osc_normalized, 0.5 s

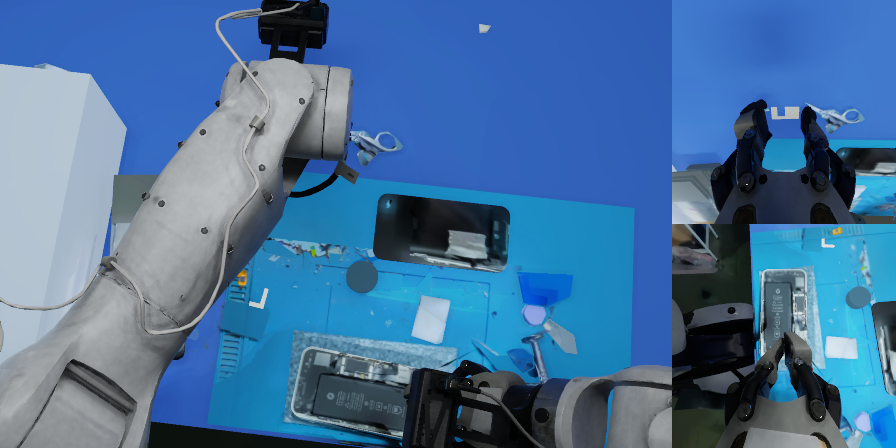R 262 -76 31, 16 74 -66, 98 -21 0, 0. L 560 30 13, 30 -3 -95, -10 -100 0, 43. Camera 227 4 885, 25 -1 -97, -2 -100 0

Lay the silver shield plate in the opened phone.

[0.000, 0.000, 0.000, 0.000, 0.000, 0.000, 1.00, -0.001, -0.005, 0.005, -0.007, -0.007, -0.001, 0.61]
